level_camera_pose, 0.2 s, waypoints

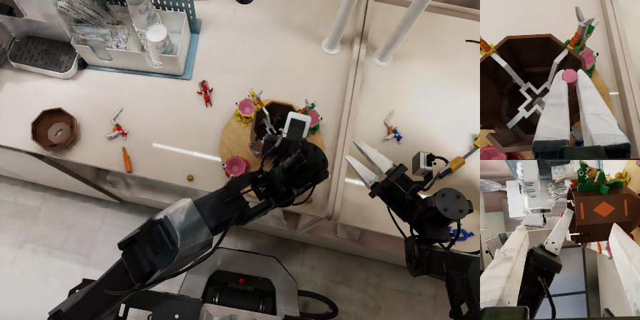R 235 726 227, -64 9 76, 5 100 -7, 70. L 115 740 282, 24 53 81, 96 -1 -28, 12. Camera 935, 0 96 28, 100 0 0
R559681307436509576505600493070 L529685321524553581596499472012

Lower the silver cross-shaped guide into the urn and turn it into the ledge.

L530685321518553583598499480000
